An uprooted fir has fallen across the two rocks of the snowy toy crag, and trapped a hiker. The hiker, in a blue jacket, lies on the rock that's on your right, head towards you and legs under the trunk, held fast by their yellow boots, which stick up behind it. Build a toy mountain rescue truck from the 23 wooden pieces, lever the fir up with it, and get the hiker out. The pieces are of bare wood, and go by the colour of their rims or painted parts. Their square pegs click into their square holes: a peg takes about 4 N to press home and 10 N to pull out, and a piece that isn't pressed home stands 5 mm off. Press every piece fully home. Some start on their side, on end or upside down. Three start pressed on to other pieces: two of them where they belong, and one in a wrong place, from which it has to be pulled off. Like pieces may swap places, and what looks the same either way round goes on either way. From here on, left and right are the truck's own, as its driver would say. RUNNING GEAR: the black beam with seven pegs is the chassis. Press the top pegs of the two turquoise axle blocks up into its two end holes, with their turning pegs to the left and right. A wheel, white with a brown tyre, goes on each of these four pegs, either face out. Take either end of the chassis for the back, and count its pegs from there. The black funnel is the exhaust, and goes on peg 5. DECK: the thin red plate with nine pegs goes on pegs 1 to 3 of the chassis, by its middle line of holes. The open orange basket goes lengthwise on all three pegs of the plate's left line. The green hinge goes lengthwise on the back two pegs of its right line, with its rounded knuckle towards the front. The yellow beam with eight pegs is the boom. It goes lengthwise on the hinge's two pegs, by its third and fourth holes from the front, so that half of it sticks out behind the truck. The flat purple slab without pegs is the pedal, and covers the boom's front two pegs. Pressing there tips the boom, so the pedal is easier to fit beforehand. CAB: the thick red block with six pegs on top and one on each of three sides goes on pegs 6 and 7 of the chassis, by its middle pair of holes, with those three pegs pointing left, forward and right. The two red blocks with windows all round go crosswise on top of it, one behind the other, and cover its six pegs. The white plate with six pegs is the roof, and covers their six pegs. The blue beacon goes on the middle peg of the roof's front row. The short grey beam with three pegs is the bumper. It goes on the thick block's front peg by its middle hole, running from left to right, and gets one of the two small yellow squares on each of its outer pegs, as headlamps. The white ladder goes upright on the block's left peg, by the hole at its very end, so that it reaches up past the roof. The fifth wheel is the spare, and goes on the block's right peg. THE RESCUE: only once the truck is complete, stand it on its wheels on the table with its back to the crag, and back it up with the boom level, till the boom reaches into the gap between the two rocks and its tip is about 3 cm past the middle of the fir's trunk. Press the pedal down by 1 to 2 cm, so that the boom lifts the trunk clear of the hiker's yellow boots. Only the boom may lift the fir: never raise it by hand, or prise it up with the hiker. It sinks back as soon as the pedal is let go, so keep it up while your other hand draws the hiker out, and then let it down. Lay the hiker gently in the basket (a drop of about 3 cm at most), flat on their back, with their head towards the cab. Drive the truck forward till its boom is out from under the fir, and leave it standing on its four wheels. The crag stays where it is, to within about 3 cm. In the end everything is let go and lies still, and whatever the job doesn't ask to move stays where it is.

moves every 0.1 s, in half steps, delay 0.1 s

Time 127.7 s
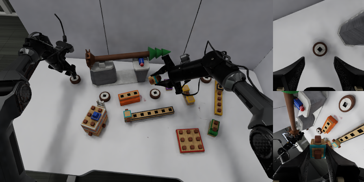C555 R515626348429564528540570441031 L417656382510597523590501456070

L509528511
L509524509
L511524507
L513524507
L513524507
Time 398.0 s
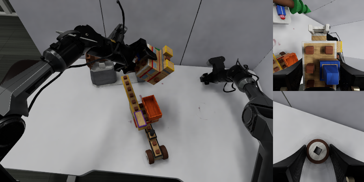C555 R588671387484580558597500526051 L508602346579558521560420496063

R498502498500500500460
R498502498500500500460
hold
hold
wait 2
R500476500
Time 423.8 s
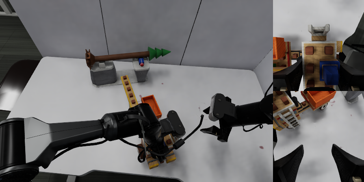C555 R557637310455585526533490594053 L516647294523597507529500404063

R501484542502516504488 L496500515
R498480553503520506500 L494500519
R496476565503524508500 L493500527
R495472573503528510500 L490500535
R491468578503532512500 L489500540
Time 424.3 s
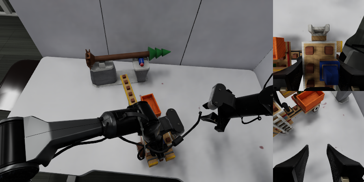C555 R558634318455584531544491590041 L516647296524597508529500404063

R489468580503532512500 L487500544
R483468581502532514500 L488500548
R479468581502530516500 L486500550
R473470580502530518500 L486500550
R467470578500530520500 L486500550
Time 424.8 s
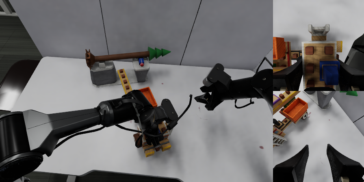C555 R555629334455580541562494578041 L513647305524597508530500405063

R457472576501528522500 L486500550
R450472572499528522500 L486500550
R445474565499524522500 L487500546
R448476556498522520500 L488500538
R455480546500518518500 L490500531
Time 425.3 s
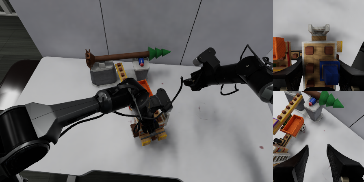C555 R546625348453574548575505566041 L510647314524597508530500405063

R462482537500514516500 L493500525
R467484530499512512500 L494500521
R471484526501510510500 L496500517
R474486521501510508500 L496500515
R480488518503508508500 L497500512
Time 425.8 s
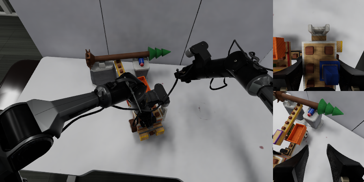C555 R539624355450571550580514559041 L508647319524597508530500405063

R486488516503506506500 L499500508
R491490511 L497500510
R493488507 L496500515
R495488507 L496500515
R495488507 L498500514
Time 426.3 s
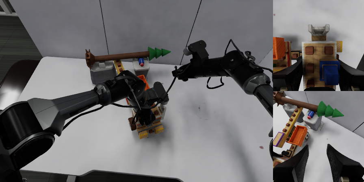C555 R538624356450570551580516557041 L508647321524597508530500405063

R495490505 L499500510
R496492502 L499500506
R498494502 L500500504
R500496502
hold
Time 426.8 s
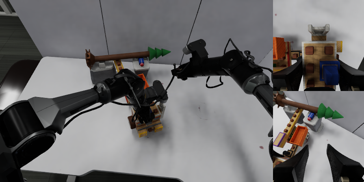C555 R537623356450569552581516557041 L507647322524597508530500405063

hold
hold
hold
hold
hold
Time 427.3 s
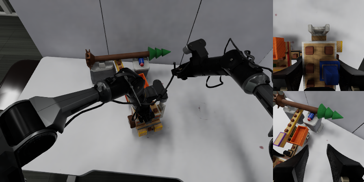C555 R537623357450569552581516557041 L507647323523597507529500404063

hold
hold
hold
hold
hold
L500500502500498500514
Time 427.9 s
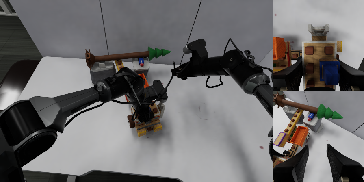C555 R537623357450569552581516557041 L507647323523597507528500404063

L500500502500498500508
L500500500500498500505
L498504498
L496504498
L496504498
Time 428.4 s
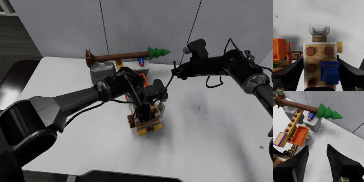C555 R537623357450569552581515557041 L508646323524597508528501404071

L496504498
R500500500500500500493 L491490495500498498500
R500502500500500500493 L485478492501498492500
L483466490504500481505
L485460492507502473505
L481456492510502467506
L477454491511502460500
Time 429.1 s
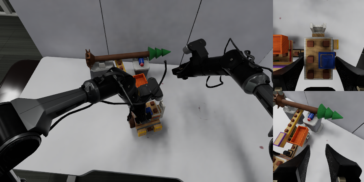C555 R537623357450569553581515557035 L505642321533594509529499404076

L471450491511500456500
L465446494511498454500
R494510503496504496500 L469456508503486461500
R487520508491506493500 L476466517494478466500
R479530513487512489500 L483478526483470472460
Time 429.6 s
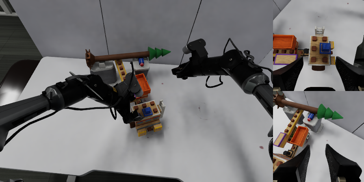C555 R536623357451570552582516555035 L498632321559579516535493406078

R478538519486516486500 L487486528477468475460
R471540526488522481500 L489490529473468477460
R468538532491528479500 L492494531469470479460
R458530539498532480500 L492500531467470480470
R453522546504534483500 L494502533465470480489
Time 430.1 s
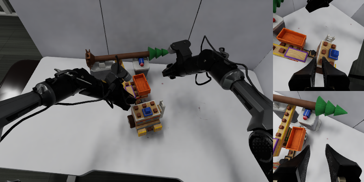C555 R528630362468579552590509541035 L495630329567572520553472420000

R445510549515534488500 L496500535465472480500
R440502551521534489500 L496500537467472478500
R458498537517522494500 L499500524476482485500
R458492533518518498500 L503514522482488488500
R457490531520516500500 L506524519487492491500
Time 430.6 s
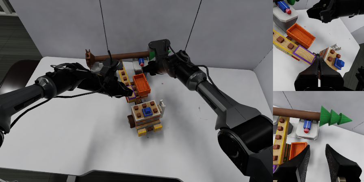C555 R516632369483575564597501525035 L493630336571567520562453438000

R455488531520516502500 L507530521489494491500
R463490525516512502500 L504524518493496493500
R471500524512508501500 L503512512
R479508523510504501500 L503502506
R487512524508504501500
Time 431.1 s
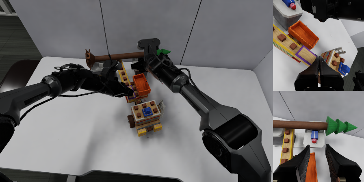C555 R507631374487568573599500517035 L494635339573565519563446444000

R488512520508502499500
R490510517508502499500
R490506515508502499500
R488506516506500499500
R490506515506500499500
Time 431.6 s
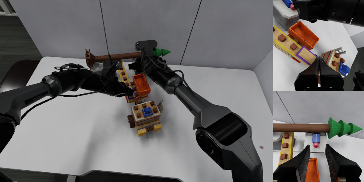C555 R506634376488565575599501515035 L494635339573565519563446444000

R491504513
R495502509
R499500506
R500498504
R500498504
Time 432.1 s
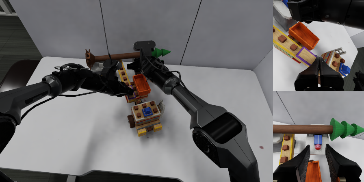C555 R504635378488564576599501514035 L494635339573565519563446443000

R500498504
hold
hold
hold
hold
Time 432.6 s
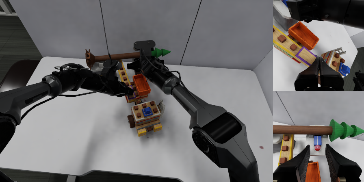C555 R504634378489563576599500515035 L494635339574565519562446443000

L504508498
L506514497500502502500
L504516498
L500518498
L500518500
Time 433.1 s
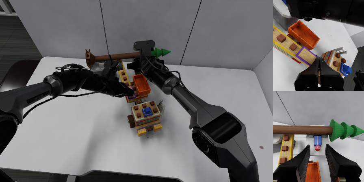C555 R504634378489563577599500515035 L494636339574565518562446443000

L498522498
L496530496496498504500
L494534497496498504500
L494528497496498504500
L493528495
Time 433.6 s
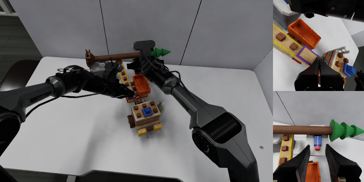C555 R504634378489563577599500515035 L495639339574565518562446443000

L493534495497498506500
L491538495495498507500
L491536495495498507500
L489538495495498507500
L489542493495498509500
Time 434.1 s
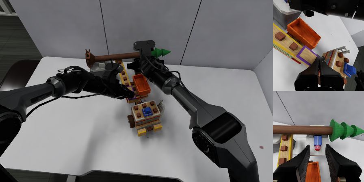C555 R504634378489563577599500515035 L495639339574565518561446442000

L491542493495498509500
L491542493495498509500
L489542493495498509500
L487540493495496509500
L487542493495496509500
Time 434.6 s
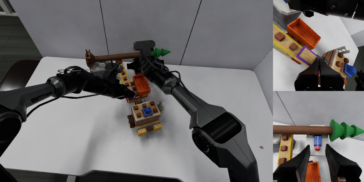C555 R504634378489563577599500515035 L495639339574564518561446442000

L487542493495496509500
L489538493495498509500
L489538491493500509500
L491534489493500507500
L493530491495500507500
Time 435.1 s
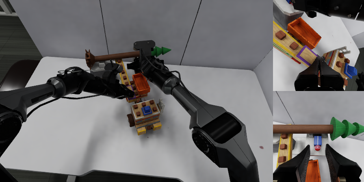C555 R504634378489563577599500515035 L495640340574564520562446443000

L493530489495502507500
L493528491495502507500
L493528491495502505500
L493526491495502505500
L493526489495502505500
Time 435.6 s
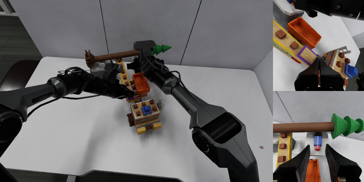C555 R504634378489563577599500515035 L494640340574565520563446443000

L494524487495502505500
L496524486495502505500
L494522487495502505500
L495522489495502505500
L495522489495502505500
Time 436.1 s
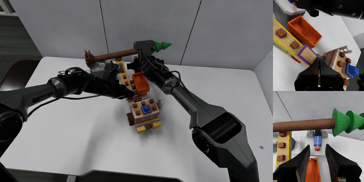C555 R504634378489563577599500515035 L494641341573565521563447444000

L495520489495502505500
L497520488494502503500
L497520488495502505500
L495520489495502505500
L497520488494502503500
L497520488495504505500
L495520489495502505500
L495520489494502503500
L495520489495502505500
L497520488495502505500
R499508512500502500500 L497520488495502505500
R501516522 L495520489495502505500
R503520526498504500500 L495520489495502505500
R504520518 L497520488495504505500
R508518513 L497520488495504505500
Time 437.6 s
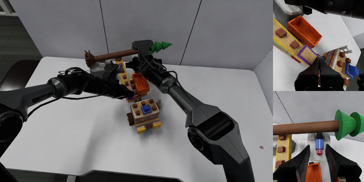C555 R503636381488562577599501514035 L494641341573565521563447444000

R510516513 L495520489495502505500
R510514515 L495522489495502505500
R512514513 L495520489496502504500
R511514511 L495520489496504504500
R509516511 L497520488495504505500
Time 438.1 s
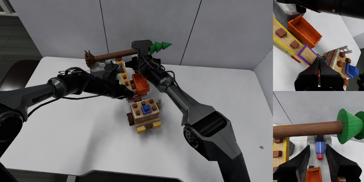C555 R502638384488562577599501514035 L494641341573565521563447444000

R509514509 L497520488495502505500
R511512507 L495520489495502505500
R510508503 L495520489496504504500
R510506501 L497520488495504505500
R510504501 L497520488495502505500
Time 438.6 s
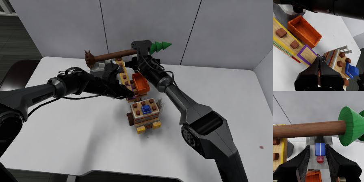C555 R502640386489563577599501514035 L494641341573565521563447444000

R510504501 L495520489495502505500
R510504501498502498466 L495520489496502504500
R506502499500502498466 L497520488495504505500
R502502500500500500479 L497520488495504505500
R502502500500500500480 L497518488494502503500
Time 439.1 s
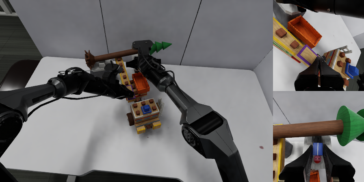C555 R503640386490563577599500513022 L494641341573565521564447444000

R502502500500500498480 L495520489495502505500
L495520491496502504500
L495520491495502505500
L495520489495504505500
L497520488494502503500
L495520489496502504500
L495520489496502504500
L495520489495502505500
L497520488495504505500
L497520488495502505500
L497518488495504505500
L495520489496502504500
L495520489496504504500
L495520491496504504500
L497518488495504505500
R498498496 L497520488495504505500
R495492495 L497520488495502505500
R496492482 L496522486495504505500
R499490472 L497520488495504505500
R499488458 L497520488496504504500
R498486452 L497520488496504504500
R498482448 L497520488495502505500
R496478450 L497520488495502505500
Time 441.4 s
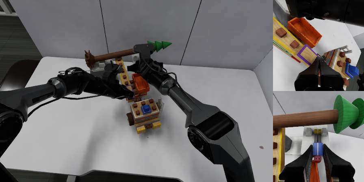C555 R505640379492565576599498512021 L494641341573565521564447444000

R495478458504498504490 L497520488495502505500
R492474469505498505490 L497518488496504504500
R488476483505496505490 L497518488496504504500
R485474494507496505490 L497520488495504505500
R484476498507496505490 L499512488496504502500
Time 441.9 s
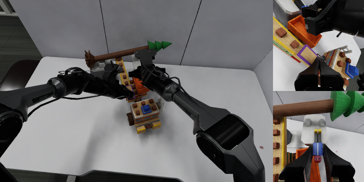C555 R507640372493566575599497512022 L494641341573565521564447444000

R484476498507496505490 L499506490
R484474498505496507490 L499500490
R484474498505496507490 L501496490498502500500
R486478500505496505490 L501490490
R490488499 L503482490500504498500
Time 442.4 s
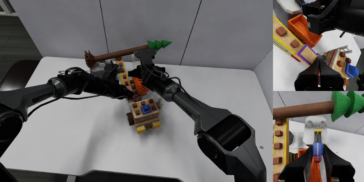C555 R506638372491564576599499513022 L494641341573566520564446445000

R494496499 L503478492
L505472491
L505468491502504498500
L505466495504504498500
L508460497505504495500
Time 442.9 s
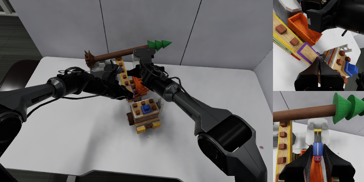C555 R505637372490563577599500514022 L493641340572567519565446446000

L508454497505504495500
L508444499505504495500
L508434499505504495500
L493430491516512498500
L476428481526518501500
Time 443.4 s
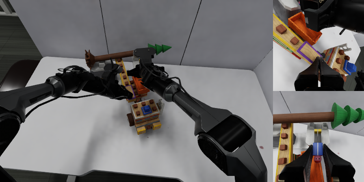C555 R505637372490563577599500514022 L493640338571568517565447445000

L464430470536526502500
L455432463543530503500
R501500494500498500490 L459434463545534503540
R500500486500496500490 L464438464545534503540
R497500472500490500490 L472442465543532505540
